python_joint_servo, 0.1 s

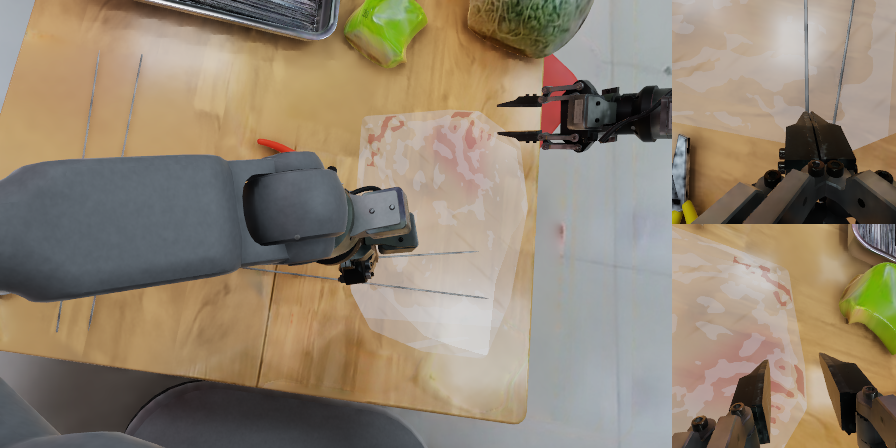R joints -19 46 -25 67 1 24 -57, 533 -145 104, 11 67 -73, 87 29 40, 36. L joints 22 -44 55 -109 -34 37 10, 314 4 58, 14 -52 -85, -97 -25 0, 2. Camera 103 228 848, 29 -20 -94, 14 -96 25
right.servo_j([-0.339, 0.795, -0.436, 1.173, 0.011, 0.411, -0.987])
right.gripper.move(0.036)
left.servo_j([0.377, -0.761, 0.958, -1.904, -0.592, 0.653, 0.180])
left.gripper.move(0.002)

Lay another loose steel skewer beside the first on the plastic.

right.gripper.move(0.035)
left.servo_j([0.308, -0.867, 1.044, -1.808, -0.506, 0.609, 0.295])
left.gripper.move(0.000)
